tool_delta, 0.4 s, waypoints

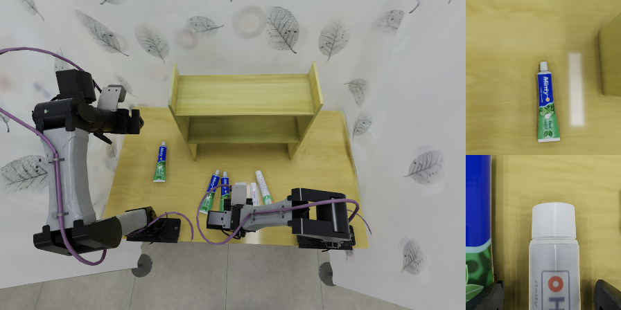R 1 870 185, -1 82 57, 100 0 1, 49. L -336 576 362, 5 88 48, 100 -2 -6, 90. Camera 896, -2 92 40, 100 2 0

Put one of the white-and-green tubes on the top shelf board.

R497506506499499499499
